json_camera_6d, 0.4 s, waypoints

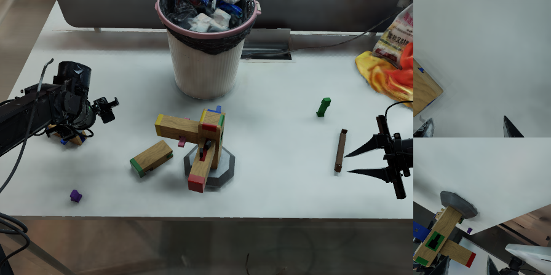R 315 55 688, -77 22 59, 16 97 -16, 28. L -291 -36 803, -12 11 99, 89 -43 15, 53. Camera 716, 2 -58 -81
{"right": {"position": [0.315, 0.055, 0.688], "rotation": [0.614, 0.026, 0.789, 0.161, 0.974, -0.157], "gripper": 0.028}, "left": {"position": [-0.291, -0.036, 0.803], "rotation": [-0.438, -0.898, 0.046, 0.891, -0.427, 0.154], "gripper": 0.053}}

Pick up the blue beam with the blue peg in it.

{"right": {"position": [0.314, 0.056, 0.688], "rotation": [0.612, 0.025, 0.790, 0.161, 0.975, -0.155], "gripper": 0.029}, "left": {"position": [-0.350, -0.055, 0.807], "rotation": [-0.738, -0.667, -0.107, 0.553, -0.687, 0.471], "gripper": 0.052}}
